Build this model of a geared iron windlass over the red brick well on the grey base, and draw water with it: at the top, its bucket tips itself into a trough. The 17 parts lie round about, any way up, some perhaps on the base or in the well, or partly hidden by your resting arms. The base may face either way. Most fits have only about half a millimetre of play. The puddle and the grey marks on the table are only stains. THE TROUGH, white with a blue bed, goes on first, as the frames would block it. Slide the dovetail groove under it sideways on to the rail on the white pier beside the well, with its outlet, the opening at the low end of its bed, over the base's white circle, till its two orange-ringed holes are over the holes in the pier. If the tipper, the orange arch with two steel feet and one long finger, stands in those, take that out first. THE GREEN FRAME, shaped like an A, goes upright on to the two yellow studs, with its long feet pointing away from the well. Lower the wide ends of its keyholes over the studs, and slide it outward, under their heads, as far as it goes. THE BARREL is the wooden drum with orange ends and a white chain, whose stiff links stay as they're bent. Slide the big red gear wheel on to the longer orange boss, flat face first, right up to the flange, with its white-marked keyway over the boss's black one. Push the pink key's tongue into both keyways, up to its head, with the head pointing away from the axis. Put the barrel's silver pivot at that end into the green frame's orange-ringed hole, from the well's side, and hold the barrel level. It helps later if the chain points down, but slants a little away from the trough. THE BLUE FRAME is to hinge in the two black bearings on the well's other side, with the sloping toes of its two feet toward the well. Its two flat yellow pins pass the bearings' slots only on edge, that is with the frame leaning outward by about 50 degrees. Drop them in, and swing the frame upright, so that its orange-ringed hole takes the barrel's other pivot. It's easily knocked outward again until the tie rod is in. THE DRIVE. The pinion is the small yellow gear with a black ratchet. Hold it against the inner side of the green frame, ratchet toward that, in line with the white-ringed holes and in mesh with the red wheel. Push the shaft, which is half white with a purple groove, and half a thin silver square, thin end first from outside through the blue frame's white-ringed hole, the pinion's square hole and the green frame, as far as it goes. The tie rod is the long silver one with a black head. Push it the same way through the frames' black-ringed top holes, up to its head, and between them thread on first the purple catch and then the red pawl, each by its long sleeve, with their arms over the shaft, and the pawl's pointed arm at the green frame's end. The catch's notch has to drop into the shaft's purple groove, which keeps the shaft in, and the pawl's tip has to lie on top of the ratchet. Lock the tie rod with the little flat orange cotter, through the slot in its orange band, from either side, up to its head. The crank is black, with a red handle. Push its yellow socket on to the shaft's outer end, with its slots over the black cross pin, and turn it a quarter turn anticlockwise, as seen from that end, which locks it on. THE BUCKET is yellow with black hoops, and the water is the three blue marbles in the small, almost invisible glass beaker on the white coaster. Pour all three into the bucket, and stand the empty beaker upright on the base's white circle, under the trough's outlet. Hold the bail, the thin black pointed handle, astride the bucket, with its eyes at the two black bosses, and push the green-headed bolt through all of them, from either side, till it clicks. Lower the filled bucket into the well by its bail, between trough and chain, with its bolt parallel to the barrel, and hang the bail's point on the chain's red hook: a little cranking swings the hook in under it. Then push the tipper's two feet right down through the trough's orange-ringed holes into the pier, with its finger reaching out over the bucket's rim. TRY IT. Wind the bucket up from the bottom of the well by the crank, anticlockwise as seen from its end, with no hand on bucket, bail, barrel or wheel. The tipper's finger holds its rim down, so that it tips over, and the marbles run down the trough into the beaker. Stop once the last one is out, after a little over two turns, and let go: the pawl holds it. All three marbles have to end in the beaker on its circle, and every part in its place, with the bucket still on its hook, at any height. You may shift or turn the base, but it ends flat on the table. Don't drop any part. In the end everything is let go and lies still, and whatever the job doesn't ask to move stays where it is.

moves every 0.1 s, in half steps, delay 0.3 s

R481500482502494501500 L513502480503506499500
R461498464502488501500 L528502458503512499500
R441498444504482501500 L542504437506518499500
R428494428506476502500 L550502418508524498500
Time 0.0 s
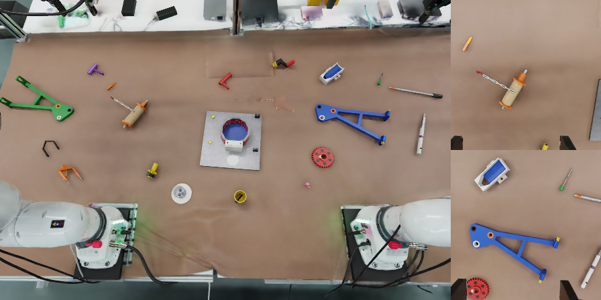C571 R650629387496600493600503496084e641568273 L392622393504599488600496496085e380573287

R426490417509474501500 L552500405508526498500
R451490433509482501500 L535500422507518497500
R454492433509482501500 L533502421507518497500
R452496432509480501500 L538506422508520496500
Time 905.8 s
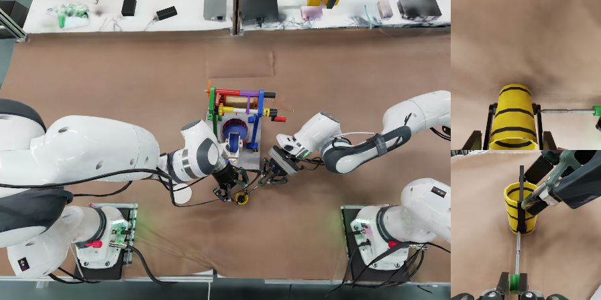C571 R531726290440562449435499576011e679646322 L510718274543576450575501566056e419578268

R511498517506500499490
R511498517506500499490
R511498517506500499490
R511498517506500499490
R512498515506500499490
R511498512
R510498507
R508496503
R506496499
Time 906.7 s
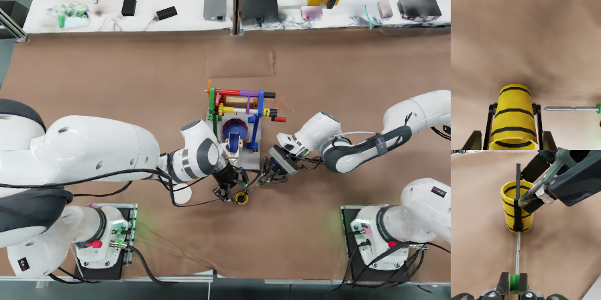C571 R531726291440562450435498576011e679646322 L510718274543576450575501566056e419578268

R505494496
R505494496
R505494496
R505494496
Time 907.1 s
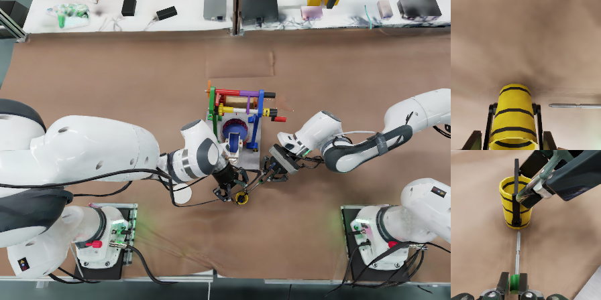C571 R532727293440564451435497576011e679644322 L510718274543576450575501566056e419578268

R505494496
R505494496
R505494496
R504496498
R503498499
hold
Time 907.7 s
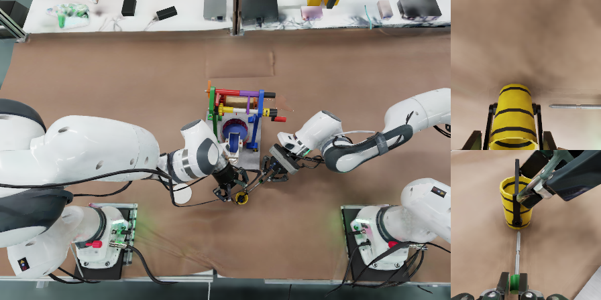C571 R532727293440563451435497576011e679644322 L510718274543576450575501566056e419578268

hold
hold
hold
hold
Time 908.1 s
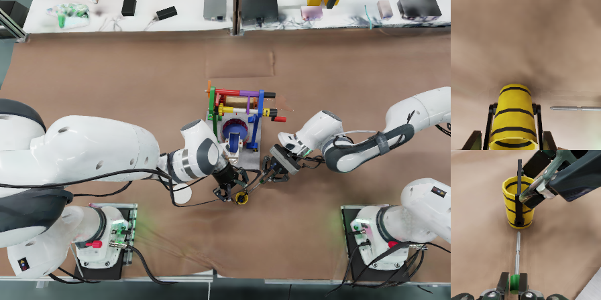C571 R532726292441564451435497576011e679642322 L510718274543576450575501566056e419578268

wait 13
R498498499 L498502499
R497498498
R495498497
R495498497 L499502502
R494498494499500502490 L499502502
R494498494 L499504502
R493498493 L499502502
R493500493
R493500493
R493500493e488494507
R491500492e486492507
R492502490
R494504491
R494506491
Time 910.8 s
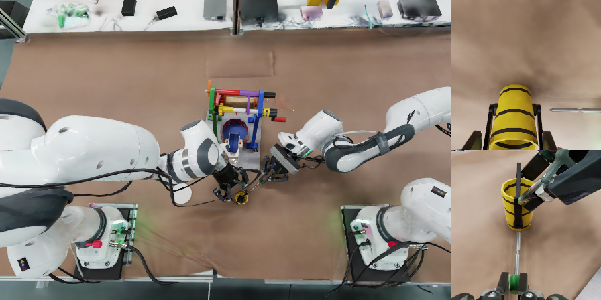C571 R532726292440563451435497576011e679642322 L510719274542576450575501566056e419578268

R496508492
R496508492
R496508492
R497508493
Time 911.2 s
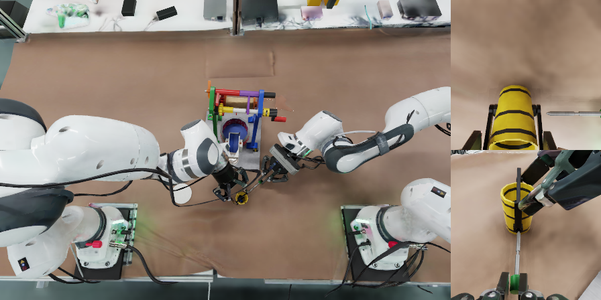C571 R531725292439563451435497576011e678642323 L510719274542576450575501566056e419578268

R497508493
R499510494
R499510494
R499510494
R498508496
R498508496
R498508496
R498508499
R500508500
R500508500
R500508500
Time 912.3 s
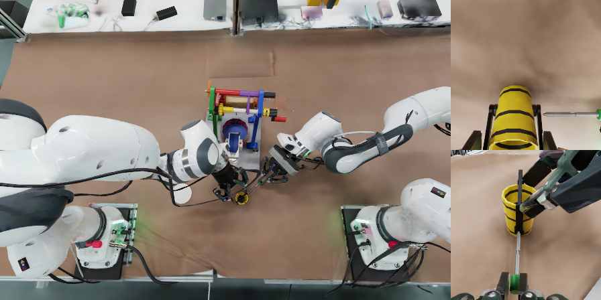C571 R531725291439562451435497576011e678642323 L510719274542576450575501566056e419578268

R500508500
R500506500
R500506500
R500506500
R499506502
R501506503
R501506503
R502506504
R502506504
R502506504
R501506506
R501506506
R501506506
R501506506
R501506506
R501506506
R501504506
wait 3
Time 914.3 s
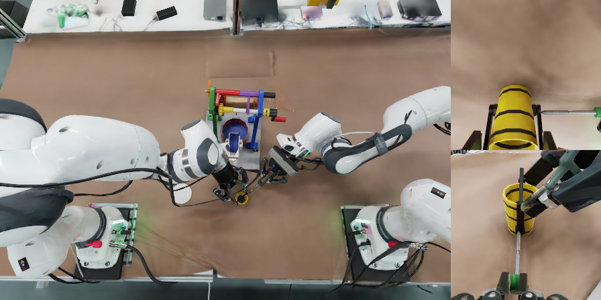C571 R531726291440563451434497575011e677642323 L510719274542576450575501566056e419578268

hold
hold
hold
R498498499
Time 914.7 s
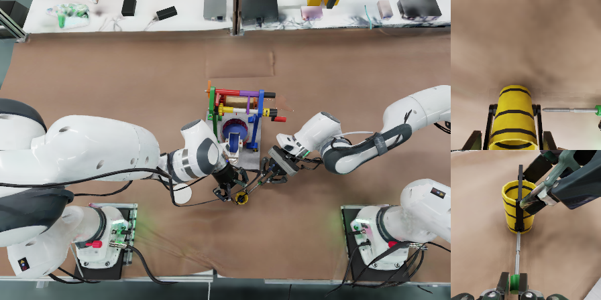C571 R531726291440563451435497576011e676641324 L510719274542576450575501566056e419578268

R497498498
R497498498
R496498495
R496498495
R495500497
R495500497
R497500498
R497500498
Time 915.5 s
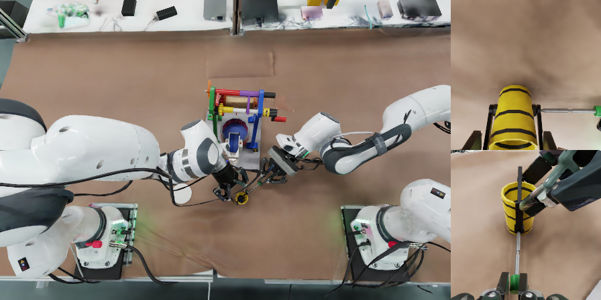C571 R530726291440563451435497576011e676641324 L510719274542576450575501566056e419578268

R497502498
R497502498
R497502498
R498502496
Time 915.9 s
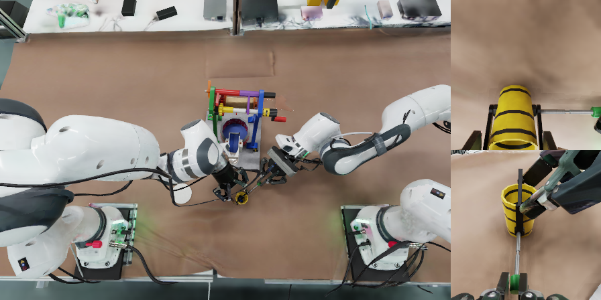C571 R530726290440563451435497576011e675641324 L510719274542576450575501566056e419578268

R498502496
R496502495
R496502495
R496502495
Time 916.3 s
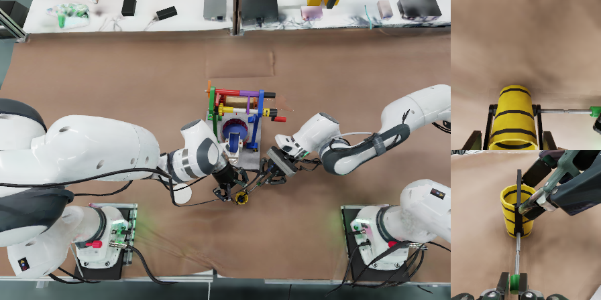C571 R529726290440563451435498576011e675641324 L510719274542576450575501566056e419578268

R496502495
R496502495
R498502496
hold
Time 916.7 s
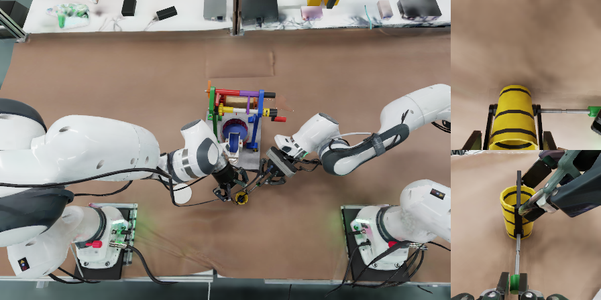C571 R529726289440563451435498576011e674641325 L510719274542576450575501566056e419578268

hold
hold
hold
R498500496
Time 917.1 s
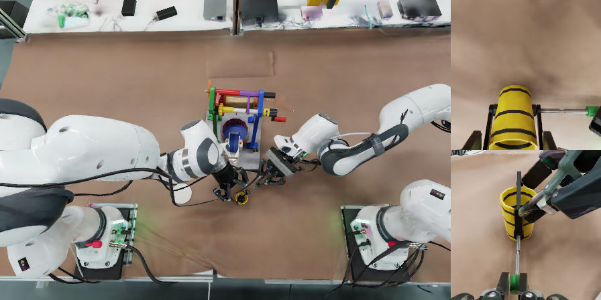C571 R529726289440563450435498576011e673641325 L510719274542576450575501566056e419578268

R498500496
R496500495
R496500495
R496502495
R494502494
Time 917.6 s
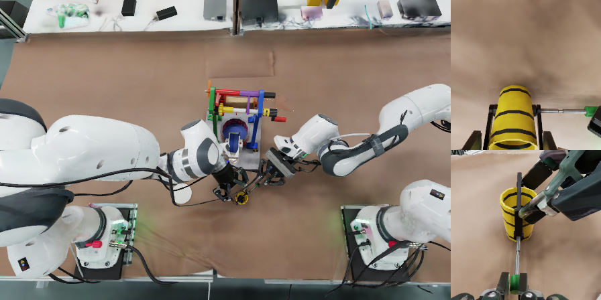C571 R528726289440563451435497576011e673641325 L510719274542576450575501566056e419578268

R494502494
R494500494
R496500495
R496500495
